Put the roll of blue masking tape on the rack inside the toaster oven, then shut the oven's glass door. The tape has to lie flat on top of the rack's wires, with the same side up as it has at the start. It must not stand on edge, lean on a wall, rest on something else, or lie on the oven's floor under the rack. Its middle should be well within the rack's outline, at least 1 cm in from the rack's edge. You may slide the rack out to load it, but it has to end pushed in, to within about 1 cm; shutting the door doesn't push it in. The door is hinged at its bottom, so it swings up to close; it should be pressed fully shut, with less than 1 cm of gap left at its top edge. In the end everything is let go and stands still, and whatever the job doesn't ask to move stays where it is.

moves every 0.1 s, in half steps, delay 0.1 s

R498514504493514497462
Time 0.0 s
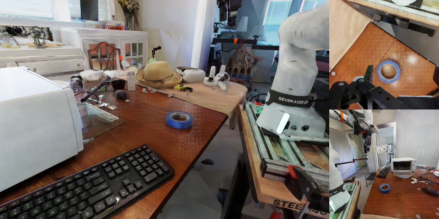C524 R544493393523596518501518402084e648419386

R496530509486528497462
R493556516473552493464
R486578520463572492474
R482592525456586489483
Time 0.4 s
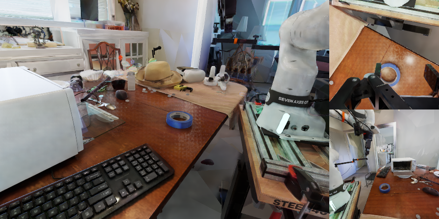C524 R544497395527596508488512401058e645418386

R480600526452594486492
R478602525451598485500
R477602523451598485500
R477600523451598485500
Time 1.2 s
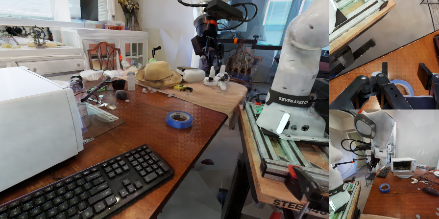C524 R540526403511580441412480457045e622410392

R476602533452598482500
R475602536452598482500
R477604539452596482500
R480602540454590485500
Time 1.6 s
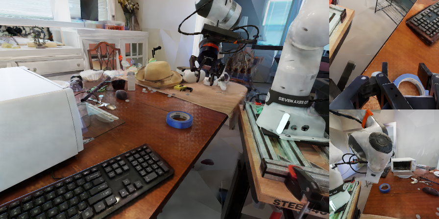C524 R537540407481562424402483510045e607409402

R481602542457584486500
R487586536468568489500
R490568529474552492500
R492540518484530496500
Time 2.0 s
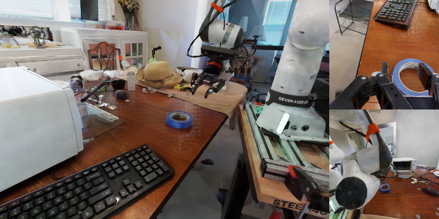C524 R534554411453549426414496551045e591412414

R489516513490516499500
R487500513495508503500
R486494511496506505500
R487492510496504505500
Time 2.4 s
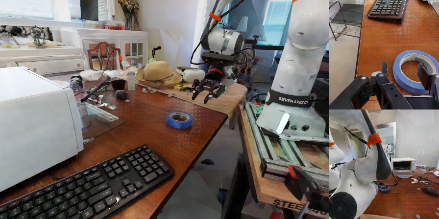C524 R535558412449548428419501558045e586414419

R489492509496504505500
R491496508
R494500506
hold
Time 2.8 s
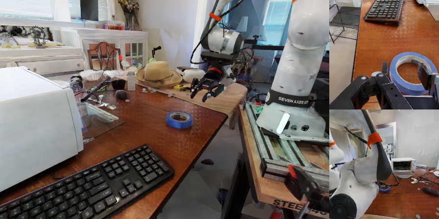C524 R533557413447546429420500560045e586414419

hold
hold
hold
hold
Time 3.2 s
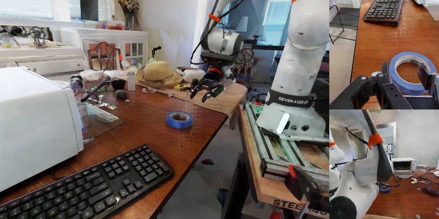C524 R533557414447545429420500560045e585415420

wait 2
R494510490
R488520479
R478542459
R470562439
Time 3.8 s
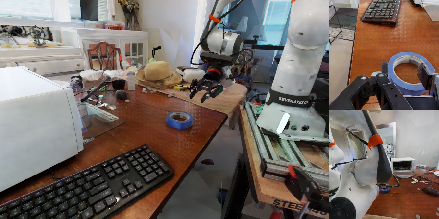C524 R532558413445545430421499561045e583416421

R471578431500496496500
R473590435501494495500
R481586453503494493500
R485580467505494492500
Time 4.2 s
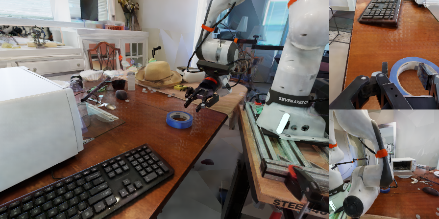C524 R527564405443542429422499562045e574420423

R491566477505494492500
R493556484506496494500
R497540488504496495500
R501528490504496495500
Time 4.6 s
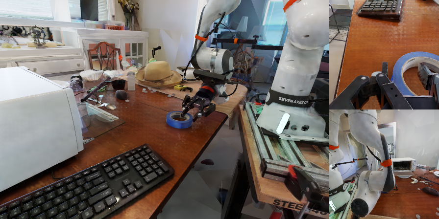C524 R524574401444543429421499562045e565427426

R502518492504496495500
R502512492504496495500
R502510492504496495500
R504510491504496495500
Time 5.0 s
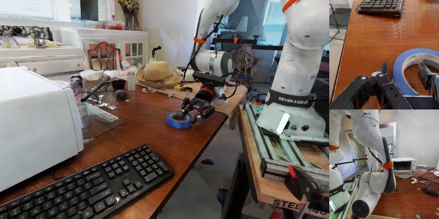C524 R524575401444543429421499561045e563428426

R503510493504496495500
R504506495
R502502499
R500500500
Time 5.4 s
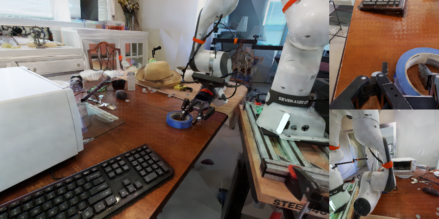C524 R525577400447545429420500560045e563428426

hold
hold
hold
hold
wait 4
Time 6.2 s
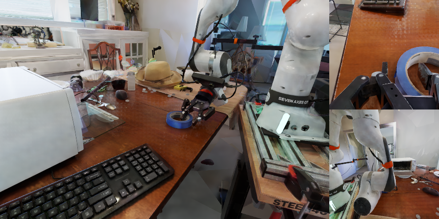C524 R525577400447546429420500560045e562428426

R498496501500502500460
R500496500500500500460
R500498500500500500460
R502498499500500500467
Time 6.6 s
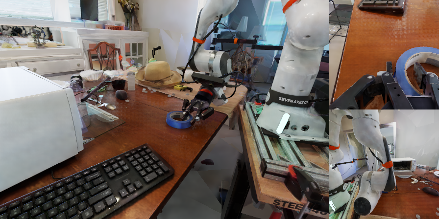C524 R524577400447546429420500560029e563428426

R503500498500500500475
R505502497500500500478
R505502497500500500478
R505502497500500500478
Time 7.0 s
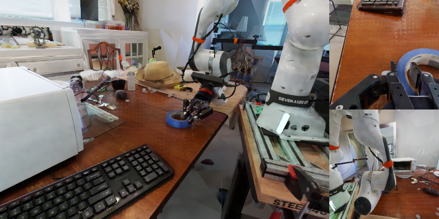C524 R524576401446546429420500560022e563428425

R505502497
R505502497
R505502497
R505502497
R492488495
R482476492
R453448488
R426422486498500501490
R400396480
R384382478
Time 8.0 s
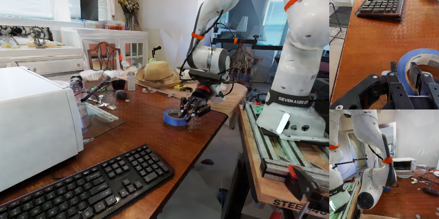C524 R521573399447545428420501560022e565426423

R366386475499500503490
R356396474
R341426471
R328452470498500504490
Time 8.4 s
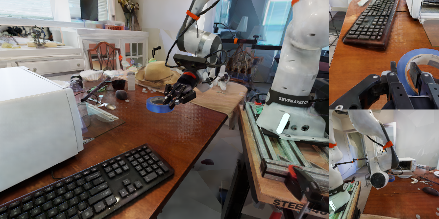C524 R504559394447544428420501560022e573418413

R319474466
R313492467
R308506467
R304514468496500500490
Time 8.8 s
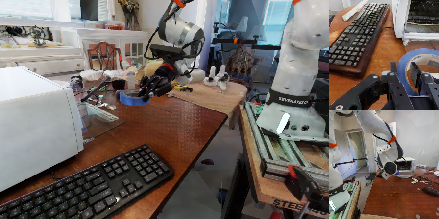C524 R481551388446543428420499560022e570418409

R304516468
R302516469
R320516475496502500490
R336514479
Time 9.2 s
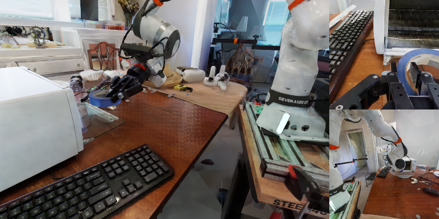C524 R454551381446543427420500559022e557427408

R369514487
R398512493497500502490
R431508501
R453506507
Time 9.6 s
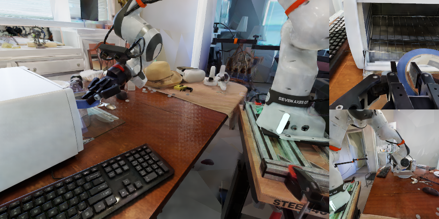C524 R438552378446542427420501560022e549434407

R467504508
R474500506
R476500507
R476498507
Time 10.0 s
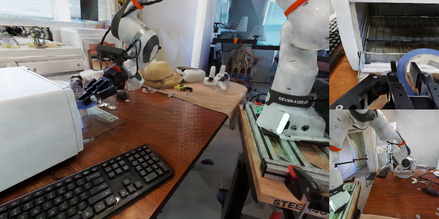C524 R436552378445541427420501560022e547436408

R481500507
R489504504
R495504503
hold
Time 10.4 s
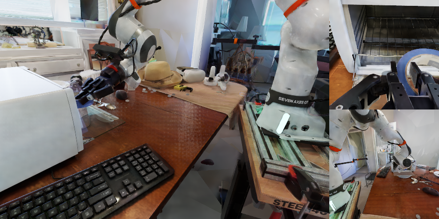C524 R433552378445541427420500560022e546437408

hold
R504498502
R503496501
R504496500
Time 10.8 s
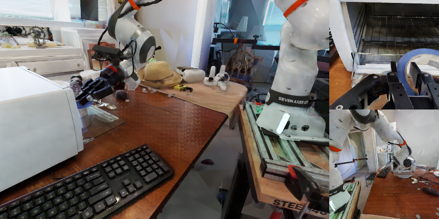C524 R432553379446541427420500560022e545438408

R503496498
R503496498
R503496498
R503496498
R494496485
R484498473
R464502447
R446508425
R428516406
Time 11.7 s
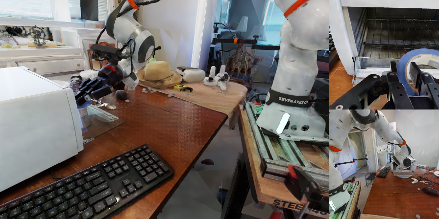C524 R431552375447541426419501559022e545438407

R415524400
R412528403503508501490
R412528411501508502490
R420530429501508502490
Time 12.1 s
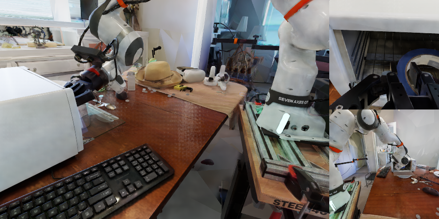C524 R424552362448541425418501557022e541442402

R430532444500508500490
R440532461500510500490
R448530471500510500490
R459524482501510502490
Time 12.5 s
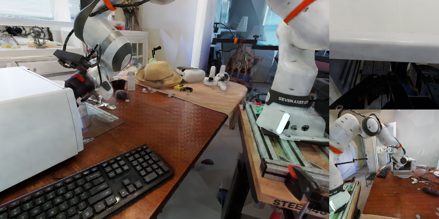C524 R415555351448541425418501557022e536450398

R469516491501508502490
R476512495501508502490
R480508498500508500490
R483508499500508500490
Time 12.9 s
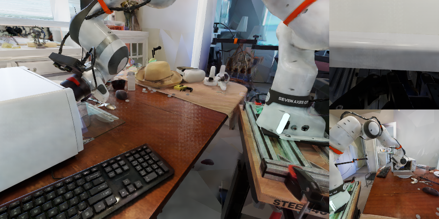C524 R413557350448541425418500557022e535452397

R485508498500508500490
R489508497500506500490
R493506497
R496504498
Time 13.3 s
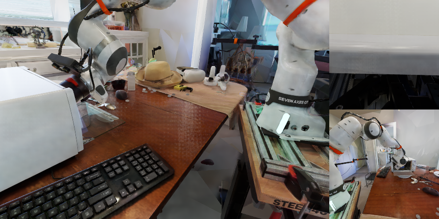C524 R411558350446541427420501560022e534453397

hold
hold
hold
hold
R501500502501500502522
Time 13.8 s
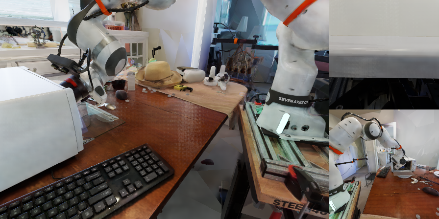C524 R411558349445541427420501561022e534454396

R501500502501500502522
R503500501501500502522
R503500501501500502521
R503500501500500500512
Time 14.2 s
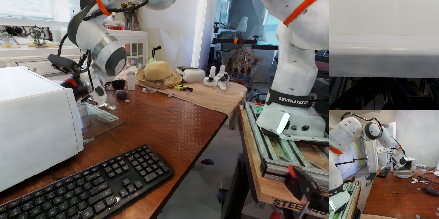C524 R411558349445541427420500561035e534454396

hold
hold
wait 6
R512494512
R521486523
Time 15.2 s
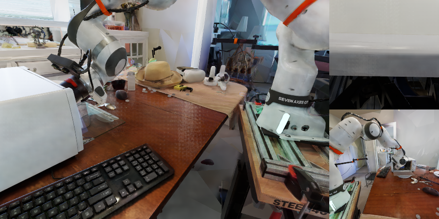C524 R411558349445541427420500561043e534454397

R536472544
R549458562
R565448571
R578446572
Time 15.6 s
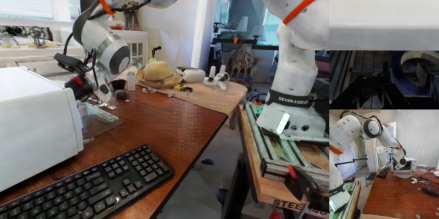C524 R413557355444542429422500562043e536451399

R602462574498494501500
R620478577498492501500
R638490583498492501460
R646496585498494501460
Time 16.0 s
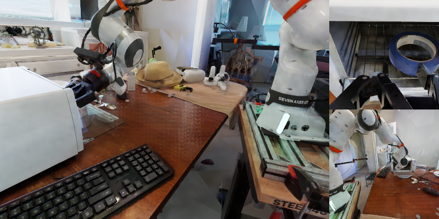C524 R424555367443542429422500563042e541442404

R649496586498494501460
R651494585498494501469
R642490578497494502478
R636488572497494502487
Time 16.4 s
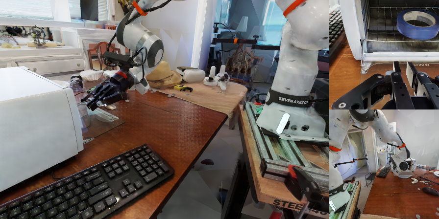C524 R443558382443542429422500563008e548436410

R613484556497494502500
R596482543497494502500
R563480520497492502500
R540478504498492501500
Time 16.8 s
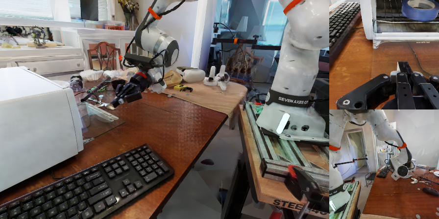C524 R456560391443542429422500563000e553432414

R525478495498492501500
R518478494498494501500
R518480494497494502500
R515482494497494502500
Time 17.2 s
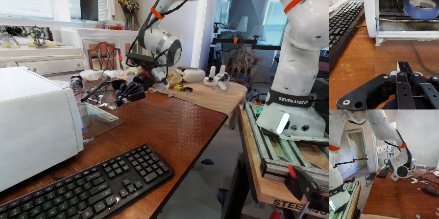C524 R459559393444542429422500562000e554430415

R514484496
R510488501
R505494501
hold
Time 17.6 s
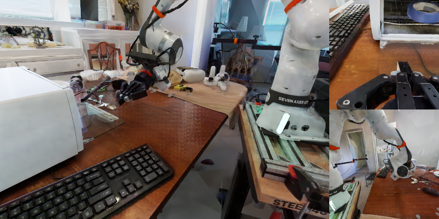C524 R461557392445540427420500560000e555429414

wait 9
R506518506503500498500
R514534512
R527560519506500494500
R536580525510500494500
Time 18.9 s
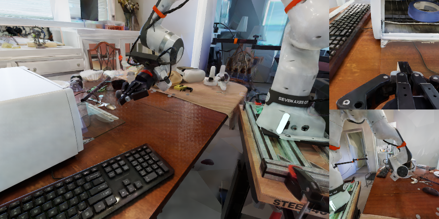C524 R462557392445541427420500560000e556429414

R528572520510498497500
R520578514508498498500
R511582510507498500500
R495578499505498501500
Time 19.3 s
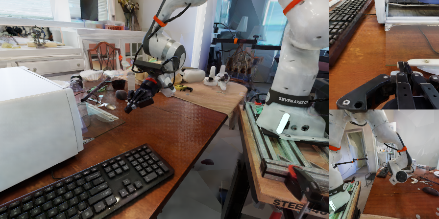C524 R467567395447544428420502560000e552433416

R478574490507500503500
R461554477505502504500
R449536465505502504500
R447518457505502504500
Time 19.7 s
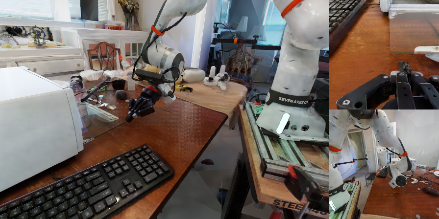C524 R468575394448545427419503559000e548438417

R446506456507502503500
R456472468505504501500
R460436475504504502500
R458398472501506502500
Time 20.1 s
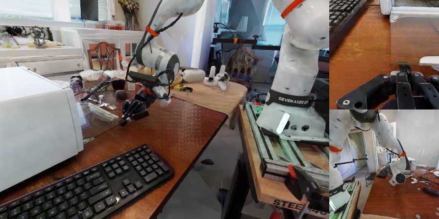C524 R463576387449546427419501558000e546439415

R454370467501506502500
R452360447
R454364434
R450382420
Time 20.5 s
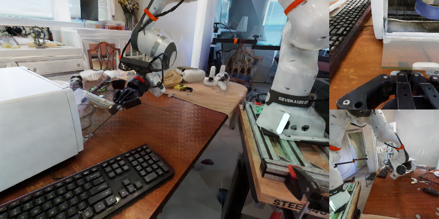C524 R457563384447545428419501559000e551433411

R446400413
R446424413
R444446422
R452466443
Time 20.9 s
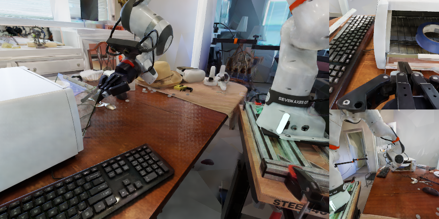C524 R449546370448546428419500558000e557426404

R455480455
R455488464500506500500
R462494476500508500500
R462500476500508500500
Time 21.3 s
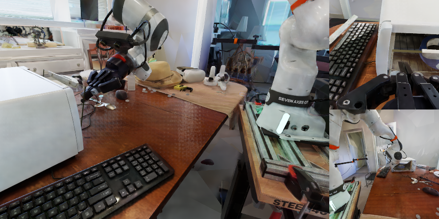C524 R445542363449546427418500557000e557425401

R462504476500508500500
R461506477500506500500
R464506479500506500500
R465508481500506500500
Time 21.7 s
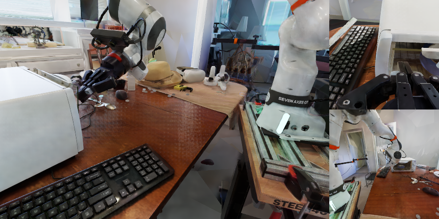C524 R442541359449546427418500558000e556426400

R466508483500508500500
R467508484500508500500
R467508484500508500500
R471508490500508500500
